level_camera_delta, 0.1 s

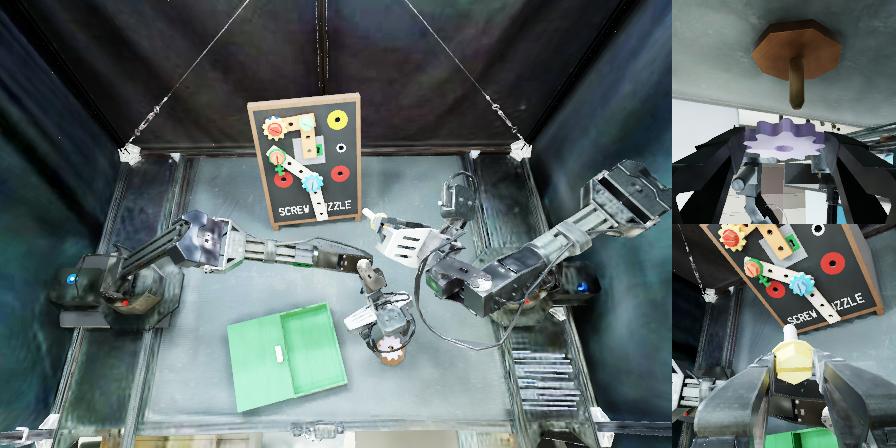R 86 597 299, -46 47 75, 79 60 12, 24. L 124 890 132, 32 64 -70, 90 1 43, 52. Camera 962, 0 90 44, 100 0 0

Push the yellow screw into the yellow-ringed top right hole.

R500500500500500500476 L507495502499498498460
